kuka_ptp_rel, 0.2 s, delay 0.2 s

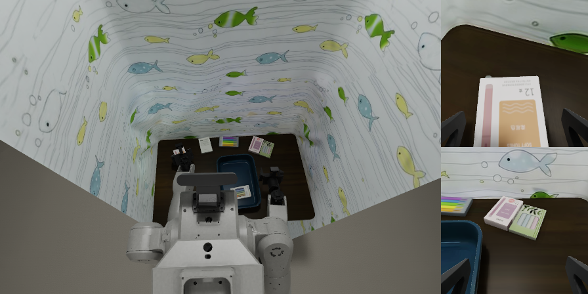R joints 34 -8 -15 126 -12 -25 8, 423 -341 157, 93 0 -36, 1 -100 1, 89. L joints -3 0 -9 -99 21 38 -38, 594 201 55, 73 28 -62, 35 -94 -1, 89. Camera -90 -28 1421, 47 -2 -88, -3 -100 1

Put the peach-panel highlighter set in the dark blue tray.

L: PTP_REL {A1 0.40, A2 0.19, A3 0.09, A4 1.85, A5 -0.01, A6 -1.57, A7 0.37}
L: GRIP(90.0)
